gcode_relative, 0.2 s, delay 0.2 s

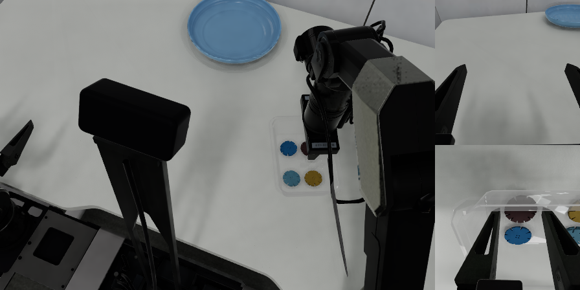R 317 -145 18, 0 1 -100, -92 -40 0, 41. L 123 325 116, 100 -3 -3, -3 -100 -6, 97. Camera -92 -132 690, 45 18 -87, 37 -93 0

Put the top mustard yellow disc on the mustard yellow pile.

T1 G91 G1 X-9.5 Y-19.0 Z27.7 A-0.1 B0.2 C0.0 S41.8
